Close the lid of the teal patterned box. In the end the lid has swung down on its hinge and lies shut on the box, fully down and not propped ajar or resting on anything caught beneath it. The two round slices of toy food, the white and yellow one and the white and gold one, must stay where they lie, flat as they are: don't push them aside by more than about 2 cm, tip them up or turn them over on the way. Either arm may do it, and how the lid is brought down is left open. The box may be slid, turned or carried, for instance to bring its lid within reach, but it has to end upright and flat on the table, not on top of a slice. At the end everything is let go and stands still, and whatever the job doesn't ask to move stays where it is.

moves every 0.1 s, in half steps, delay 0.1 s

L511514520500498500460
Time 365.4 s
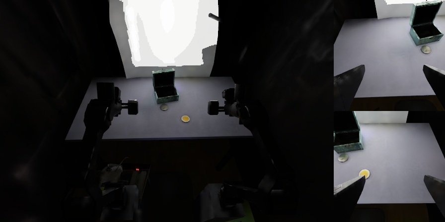C550 R570637374497566575600501504087 L446635371498563577600502501087

L523526541500498500460
L538546569499496498463
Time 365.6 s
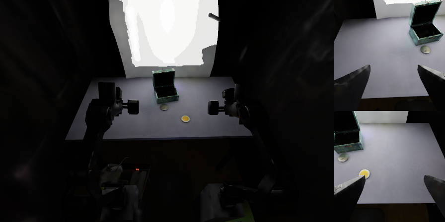C550 R570637374497566575600501504087 L448636374498564577600502500060

L547556586499492498485
L554564598499490498505
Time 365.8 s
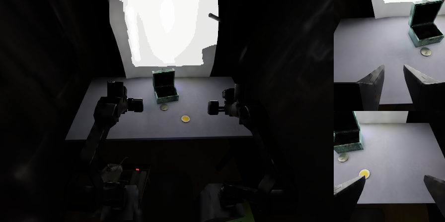C550 R570637374497566575600501504087 L453643384497564577600502503035

L555566602502490499500
L556564604502490499500
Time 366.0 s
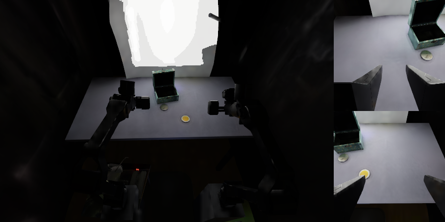C550 R570637374497566575600501504087 L459651394494565576600502506033

L556566604499488498500
L556566604499488498500
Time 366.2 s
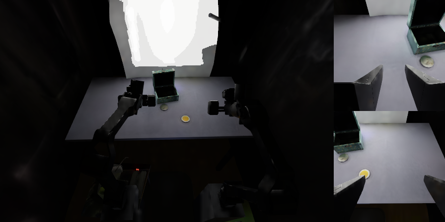C550 R570637374497566575600501504087 L463656401492565576600502509033

L558566603500488497500
L556566604500488497500
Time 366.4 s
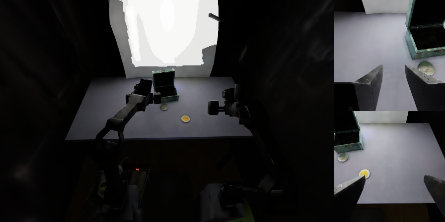C550 R570637374497566575600501504087 L471665414489565575599501513033

L556564604500488497500
L554562598499490498500
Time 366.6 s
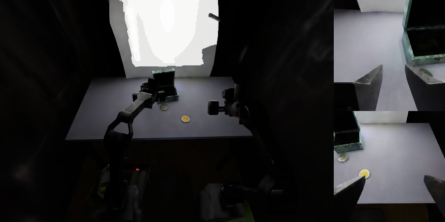C550 R570637374497566575600501504087 L475671422487565575599501517033

L552560592499492498500
L539546574
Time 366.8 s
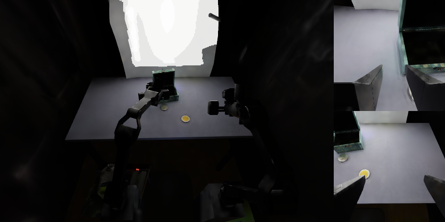C550 R570637374497566575600501504087 L481677432485566574598501520033

L531534554
L513516528
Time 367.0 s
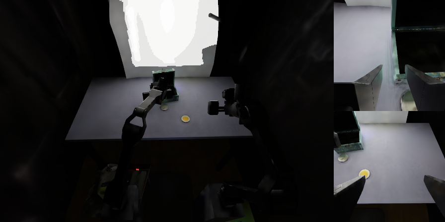C550 R570637374497566575600501504087 L485683438484566573598500521033

L503502510
hold
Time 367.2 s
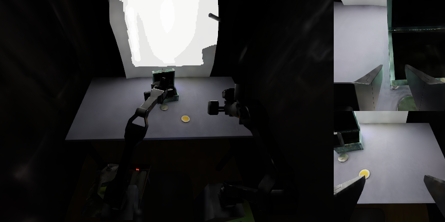C550 R570637374497566575600501504087 L486684440484566573598500521033

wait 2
L493512511503498500500
L489526522
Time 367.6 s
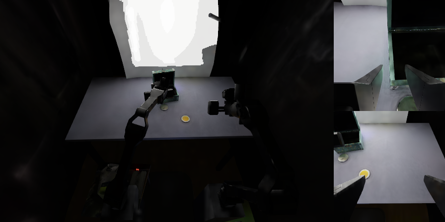C550 R570637374497566575600501504087 L486685441484566573598500521033

L488534523
L490534519501500502500
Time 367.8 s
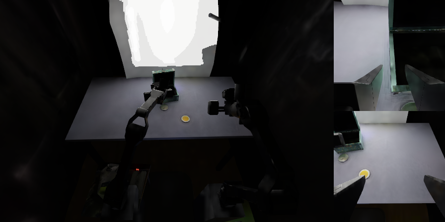C550 R570637374497566575600501504087 L484688443483566574598500522033

L496520511503500500495
L500506503503500500495
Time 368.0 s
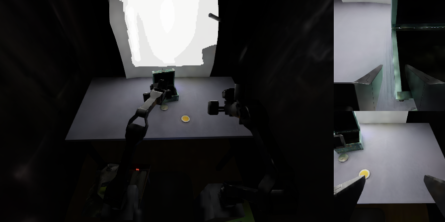C550 R570637374497566575600501504087 L483690445483565574597500522032

L502504499500500500490
L499504498498500501490
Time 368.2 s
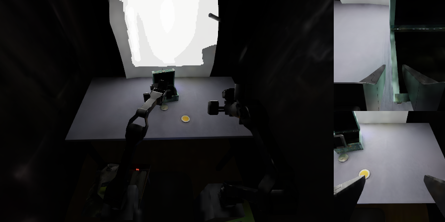C550 R570637374497566575600501504087 L484690445483564575598500522025

L500502500498500501495
L500504500498500501494
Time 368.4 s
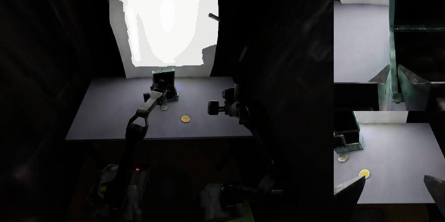C550 R570638374497566575600501504087 L483690445483564575598500522018

L502504499500500500491
L500502497500500500495
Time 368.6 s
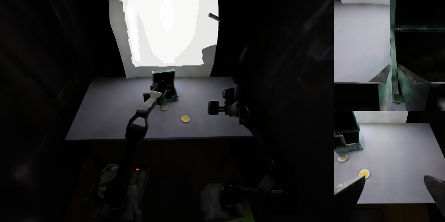C550 R570638374497566575600501504087 L483690445483564575597500522008

L500504497497500500495
L502504499497500500495
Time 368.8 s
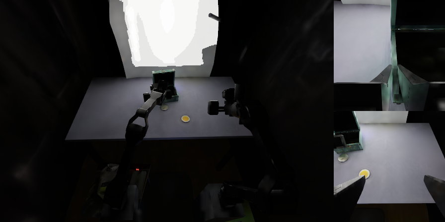C550 R570638374497566575600501504087 L483690445483564575597500522007

L502504499500500500495
L502504499500500500505
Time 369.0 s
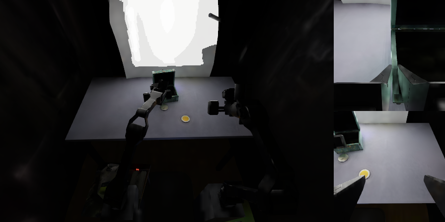C550 R570638374497566575600501504087 L483690445483564574597500522007

hold
hold
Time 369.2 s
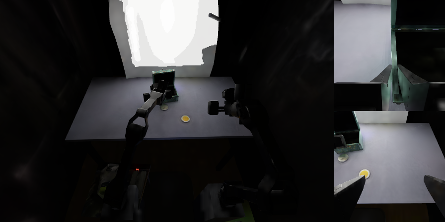C550 R570638374497566575600501504087 L483690445483564575597500522007

hold
hold
